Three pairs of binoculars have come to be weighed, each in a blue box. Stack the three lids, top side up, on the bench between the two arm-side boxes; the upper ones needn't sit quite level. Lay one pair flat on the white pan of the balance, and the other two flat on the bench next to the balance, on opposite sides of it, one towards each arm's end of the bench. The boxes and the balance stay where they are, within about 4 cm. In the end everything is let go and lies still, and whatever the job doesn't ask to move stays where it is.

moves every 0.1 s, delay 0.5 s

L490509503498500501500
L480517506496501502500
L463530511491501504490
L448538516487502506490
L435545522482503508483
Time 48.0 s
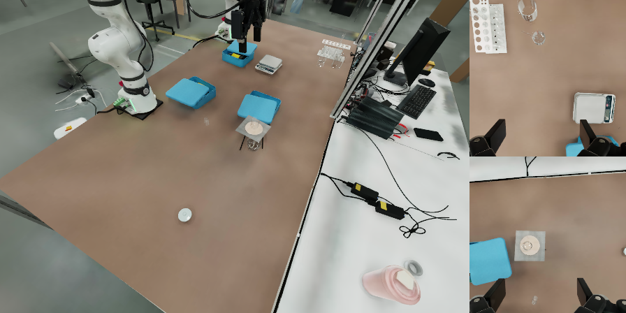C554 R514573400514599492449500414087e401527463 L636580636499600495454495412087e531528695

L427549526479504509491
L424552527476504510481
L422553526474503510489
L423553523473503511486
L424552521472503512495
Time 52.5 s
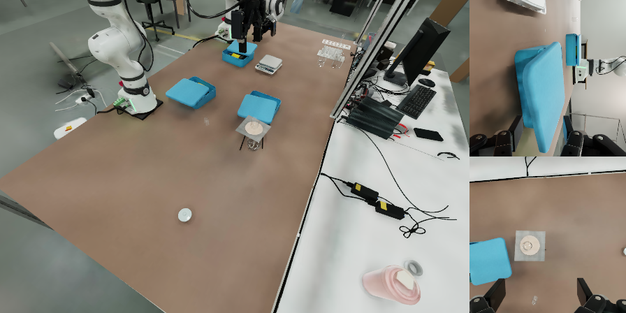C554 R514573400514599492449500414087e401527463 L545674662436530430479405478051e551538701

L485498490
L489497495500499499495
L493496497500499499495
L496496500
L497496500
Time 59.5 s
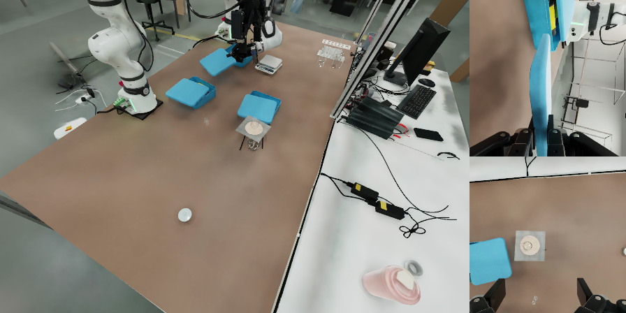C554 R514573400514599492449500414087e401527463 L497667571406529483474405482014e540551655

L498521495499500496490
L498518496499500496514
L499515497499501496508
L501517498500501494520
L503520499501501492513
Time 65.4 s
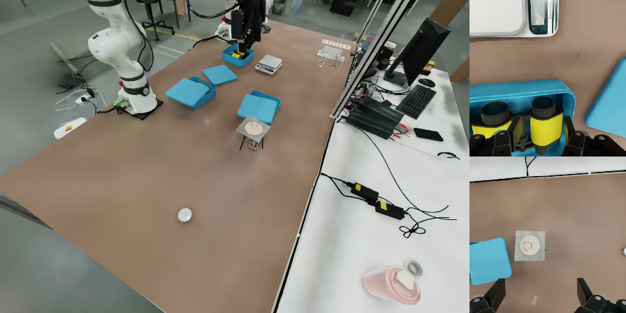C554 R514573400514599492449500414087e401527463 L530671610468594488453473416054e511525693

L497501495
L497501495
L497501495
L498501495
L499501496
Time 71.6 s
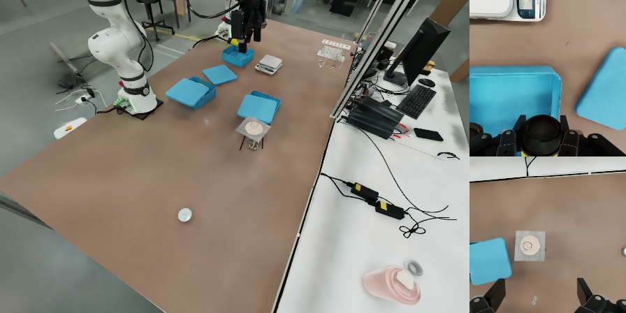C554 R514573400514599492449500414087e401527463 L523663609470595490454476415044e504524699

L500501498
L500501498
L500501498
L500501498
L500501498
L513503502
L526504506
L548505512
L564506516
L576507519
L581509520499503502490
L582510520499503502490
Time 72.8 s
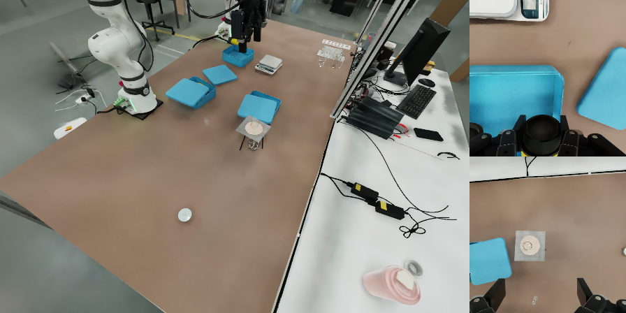C554 R514573400514599492449500414087e401527463 L524663610471595490454477414044e504524700

L582511519500503502490
L582511519500503502490
L582511518500503502490
L582513517500504502490
L583514517499504502490
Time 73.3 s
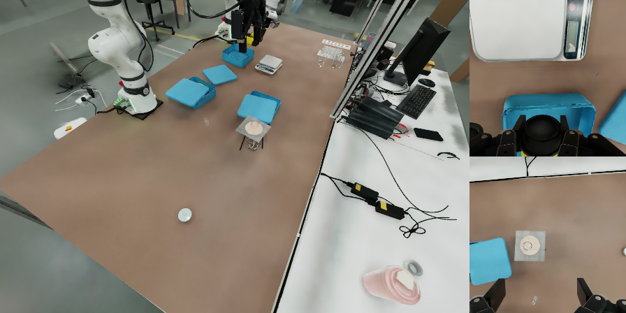C554 R514573400514599492449500414087e401527463 L550664618472595489456477413044e511524698

L575521515499504502490
L568527513500504502490
L549536508500504502490
L535542503500504502490
L519543498499504502490
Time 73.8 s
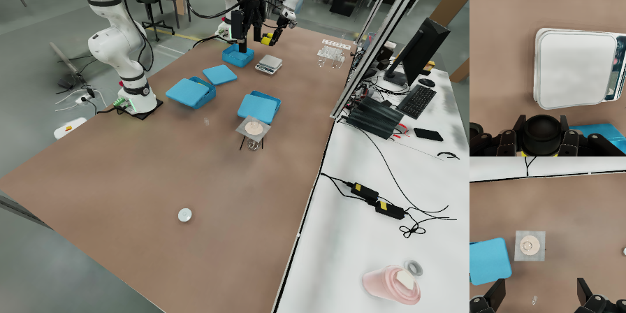C554 R514573400514599492449500414087e401527463 L581667628472595489456477413044e524527692

L511541495499503501490
L507535493498502500490
L505530492497502500490
L504524492496502499490
L504521491496501499490
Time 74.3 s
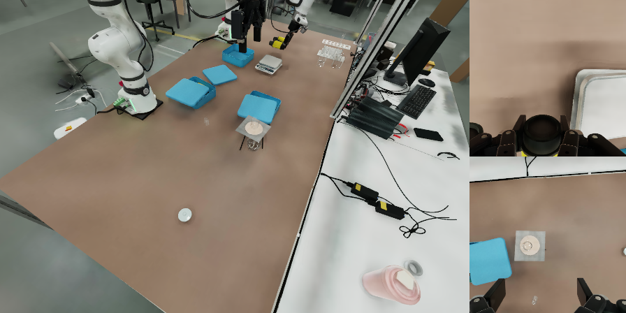C554 R514573400514599492449500414087e401527463 L602676634471595490456478413044e539534685

L503518491496501499490
L503516491496501499490
L503512491496501499490
L503509492496501499490
L503506492496501499518
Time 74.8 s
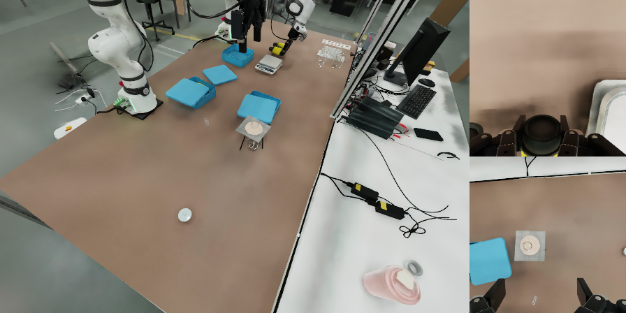C554 R514573400514599492449500414087e401527463 L603687635469595493455479413044e546539680

L502505492496501499518
L502505493496501500518
L501505494497501500513
L501505497
L501504499
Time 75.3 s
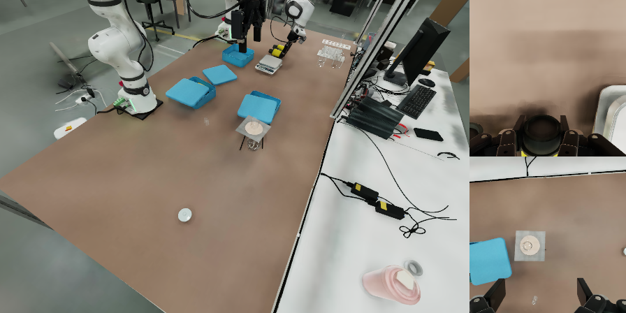C554 R514573400514599492449500414087e401527463 L604690634469595493455479413044e548541679

L500502499
hold
hold
hold
hold
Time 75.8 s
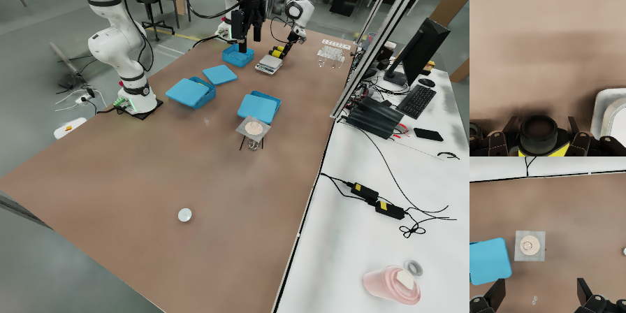C554 R514573400514599492449500414087e401527463 L604691633470595490454476414062e549542679

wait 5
R499510508498498501500 L502492501
R498519516496495502500 L505485502
R497535529492490505490 L507477503
R494545539487485506490 L507471505
R491553546483480507483 L506461507
R488556549480476508491 L505454509
R485555548478474507483 L503439511
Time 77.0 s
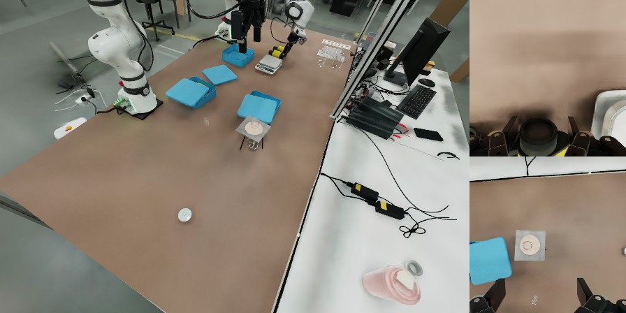C554 R514574401514599492449500414087e401527464 L605692632470595490454476415062e549542679

R485553545476473506491 L502427512
R484549541476473504486 L498420526503500501500
R485547539476473503494 L495418540503499500500
R485545538476474501495 L491429561504499500500
R486544538476475499500 L487441576504498501500
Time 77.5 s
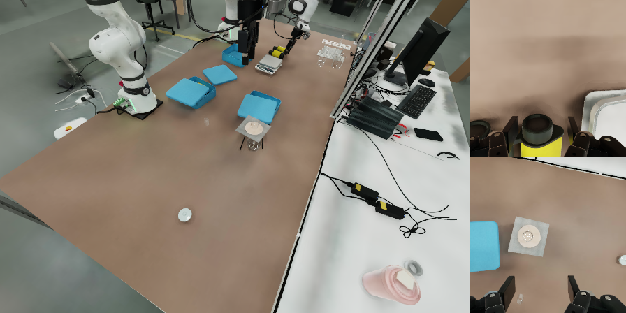C554 R515592415507597478468481407067e396526469 L609682631470595487454474415062e546539682

R487544539476475497500 L482455584504499501500
R488544540477474496500 L479464585503500501500
R488545541478474494500 L479471577
R489545542478475493500 L479475569
R489547543479475492500 L480479557
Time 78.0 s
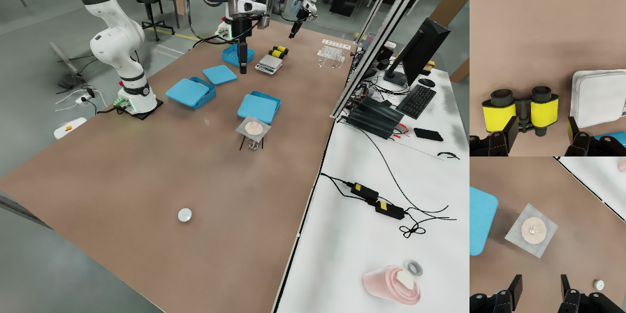C554 R513611431513587453503452412051e389525476 L611655640470595487453474416062e535531692

R490549545480475491500 L482482549
R492553545483476491500 L484485541502502501500
R494557545485478491500 L485487536502502501500
R496553539488483492500 L487491526503502501500
R499550536490486492500 L488494518503502501500
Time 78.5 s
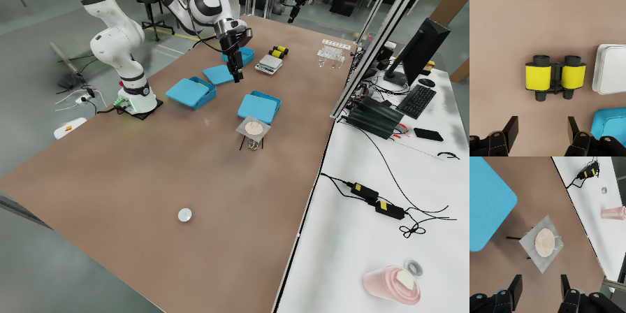C554 R511629446535568435527427438051e386525480 L609643667470595487455474414062e523526703

R502545529494490494500 L489496512503502501500
R503542524497493496500 L490498509503502501500
R503537515499496498500 L490498509502502501500
R505533509 L490498509502502501500
R505523506 L492497507
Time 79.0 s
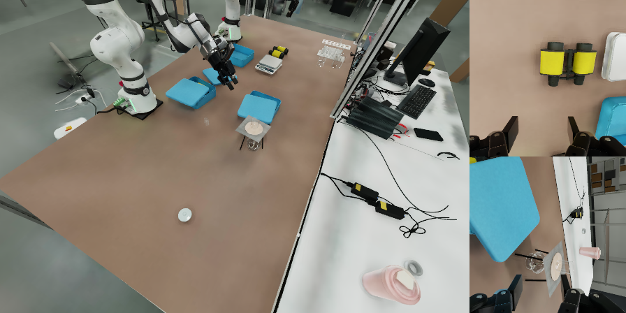C554 R508647462561547436532411466051e394526481 L607638678471595487455474414062e518525707

R505514505 L494497505
R504508504 L497498502
R503503504
R502502503
R502501503
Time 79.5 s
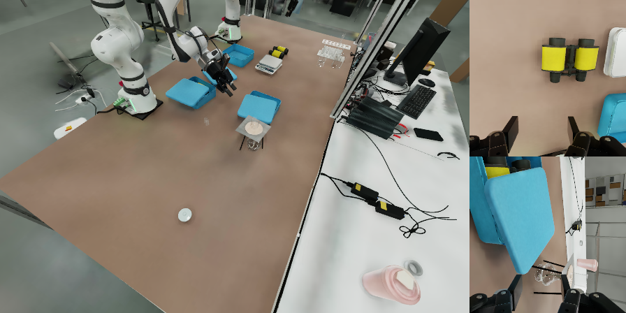C554 R508660467567541438531409473051e410529478 L606638680470595489454475415062e517524708

R501502502
R501502502
hold
hold
hold
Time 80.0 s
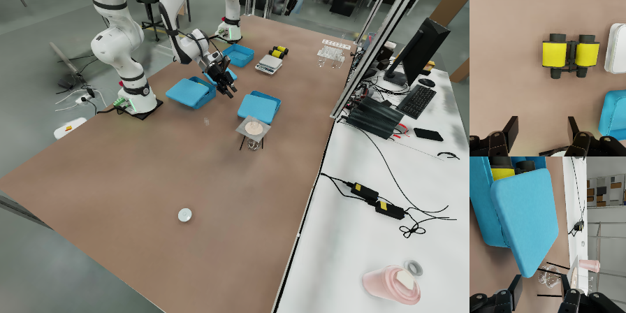C554 R508662468567542439531409473051e414531477 L604637681470595489454476415062e515524709

hold
hold
hold
hold
hold
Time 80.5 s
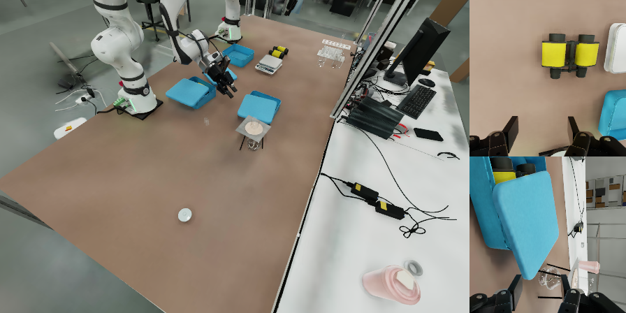C554 R509663469568541439531409473051e415531477 L604637681470595489454475415062e515524709

R501512500
R502524500500501500500
R503537499
R505547499
R513546493501502501500
R520541486501503501500 L502500500
R526529481
R528518479
R525509481
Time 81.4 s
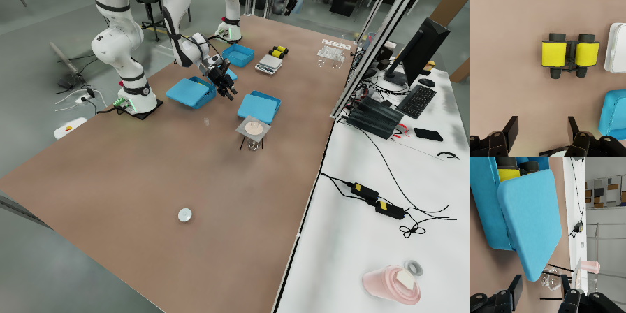C554 R509667468568540439530408473051e420534475 L604637681469595489454475415062e515524709

R521504483
R516502486
R512503488
R508503493501500503495
R504504496501499503495
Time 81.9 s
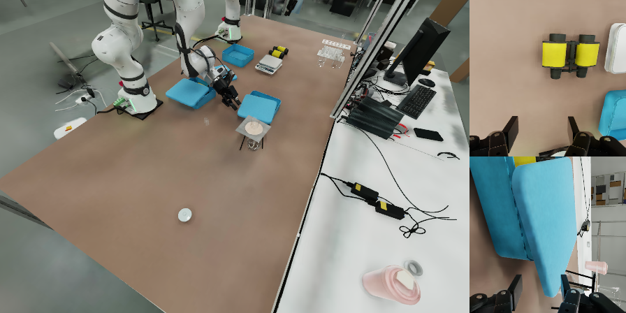C554 R516679463567540438529408473051e434543470 L605637681470595489454476415062e515524709

R502504499501499504500
R501504500501499504500
R501503500501499504500
R501503500501499504500
R501502499501500503500
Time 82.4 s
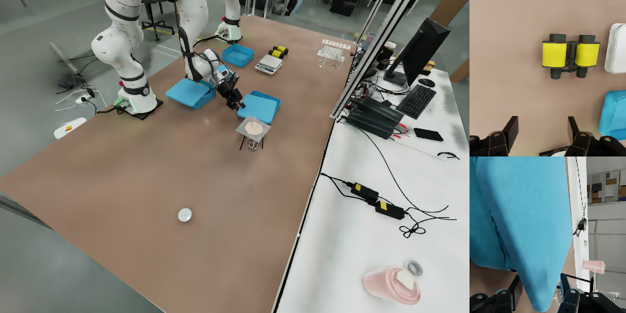C554 R522679458567538436526407473046e436545468 L605637681470595489454476415062e515524709

hold
hold
R499499502
R499497502500500500493
R499495502500500500493
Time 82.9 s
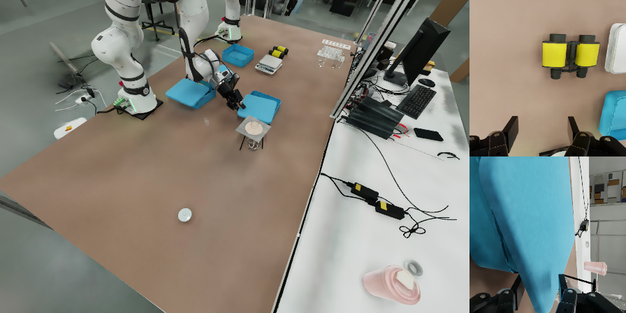C554 R522680458567540437528408473046e436545468 L605637681470595489454476415062e515524709

R499487500500500500487
R499478498500500500492
R501466496500501500488
R501456493500501499494
R501451491500501499490
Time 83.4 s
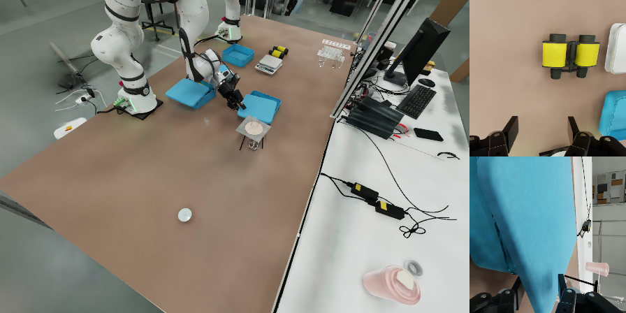C554 R522680458567541438530409472042e436545467 L605637681470595489454476415062e515524709

R500450489499501499494
R495455490499502500475
R491460493499502500480
R489467496499502500483
R489471498499502499486
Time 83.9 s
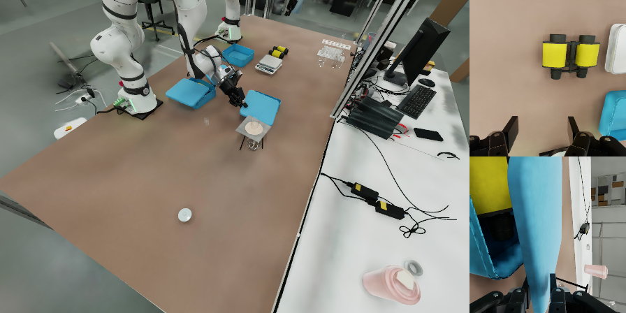C554 R525674458567542439531409472025e431541467 L605637681470595489454476415062e515524709

R489469498499502499486
R489467497500502499486
R490473496
R490480496
R490487496
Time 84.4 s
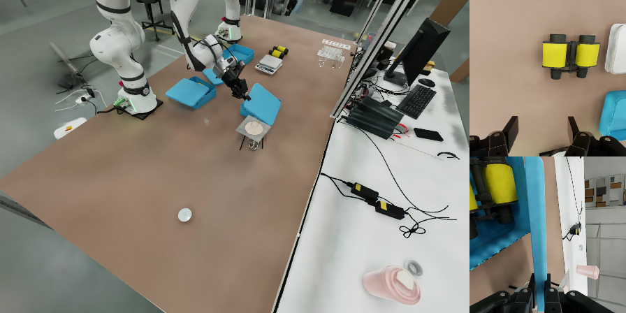C554 R527660456567542439531409472014e421534470 L605637681470595489454476415062e515524709

R490493497
R490495497
R491495497
R493495498
R495495499
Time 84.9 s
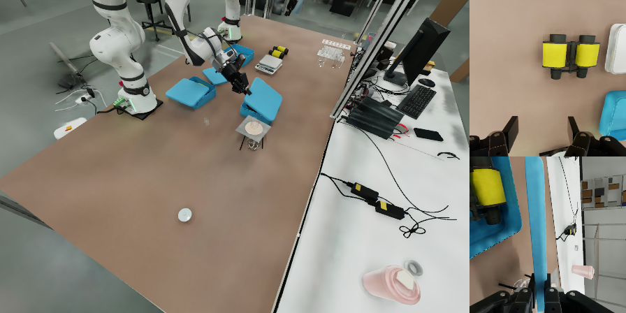C554 R527653456568541439531409472014e414531472 L605637681470595489454476415062e515524709

R498496499
R499498500
hold
hold
hold
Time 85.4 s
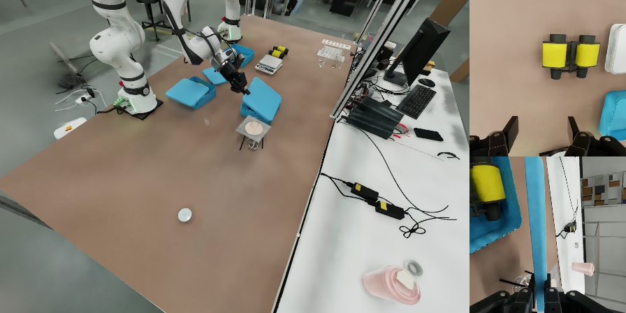C554 R525652455567542438530409471014e413530473 L605637681470595489454476415062e515524709

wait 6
R495502513
R488503525499499500490
R477503544498498500490
R469502557496497499490
R462499566495496498490
R458497570494495497490
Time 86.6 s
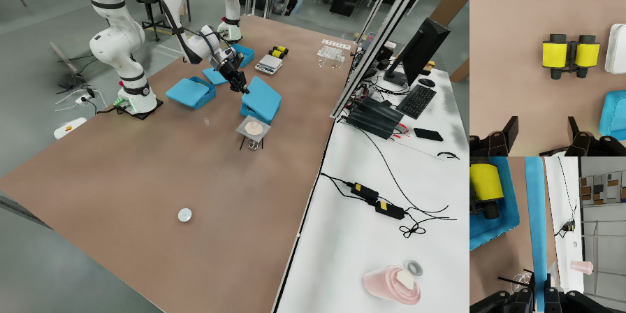C554 R524651455567541438530409471014e411530474 L605638681470595489454476415062e515524709

R457495570494494496490
R458495569494494495490
R459495568494494494490
R460497569495494494490
R460501570495494495490
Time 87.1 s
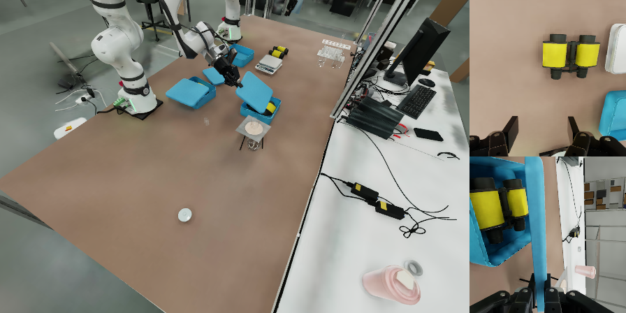C554 R514655478569542440533409475014e410530480 L605638681470595489454476415062e515524709

R461505572496495495490
R463506574497495496490
R464508576497496496490
R465510576498496496490
R464511576498497496490
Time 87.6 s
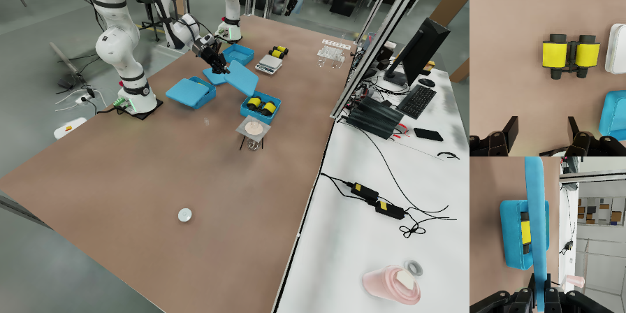C554 R497653507576534445532406486014e409531489 L605638681470595489454476415062e515524709

R466516571499498497490
R469520566499499497490
R476527552
R483533540499502497490
R493538523500503497490
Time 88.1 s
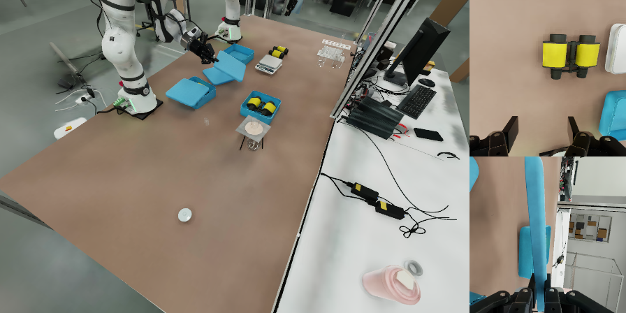C554 R482653532583528451529405495014e416536498 L605638681470595489454476415062e515524709

R500539513500503497490
R505534507501502496490
R508528506501501495490
R509521506502500494490
R508516507502500494490
